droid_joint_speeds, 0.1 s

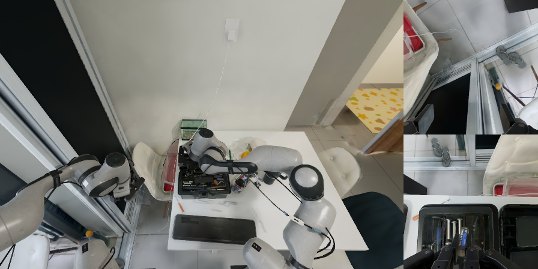R joints 134 -60 -97 -117 -55 123 -28, 514 15 173, -2 28 -96, 100 -2 -3, 14. L joints 120 51 -122 -155 61 110 74, 381 347 217, 11 21 -97, -89 46 0, 89. Camera -88 -31 1146, 69 -3 -73, -3 -100 2

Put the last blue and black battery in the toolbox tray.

[0.03, -0.03, -0.05, 0.03, -0.03, 0.00, -0.01, 1.00, 0.00, 0.00, 0.00, 0.00, 0.00, 0.00, 0.00, 0.00]
